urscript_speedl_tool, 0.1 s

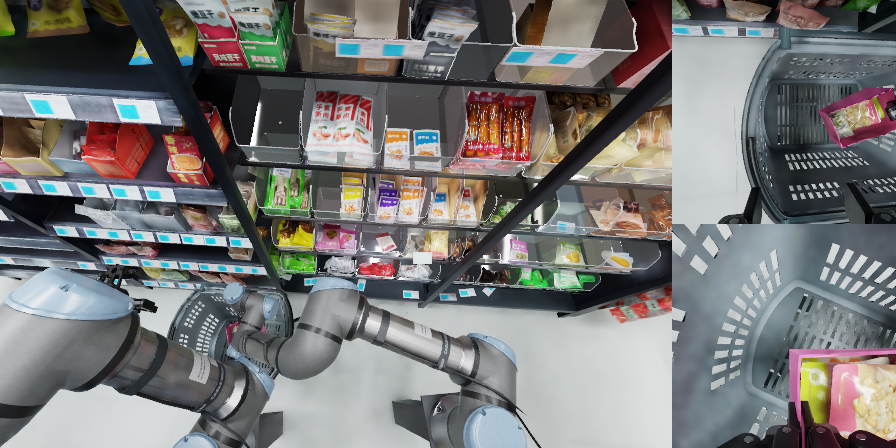R -325 1276 250, 8 98 -15, -94 2 -34, 5. L -627 958 233, 18 98 2, 98 -18 -4, 60. Camera 1622, 1 86 52, 100 -1 0

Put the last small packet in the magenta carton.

speedl(in_tool([-0.017, 0.042, 0.251, 0.08, 0.03, 0.01]), a=5) # right
rq_move(255) # right
speedl(in_tool([0.001, -0.073, -0.018, 0.00, 0.00, 0.00]), a=5) # left
rq_move(82) # left
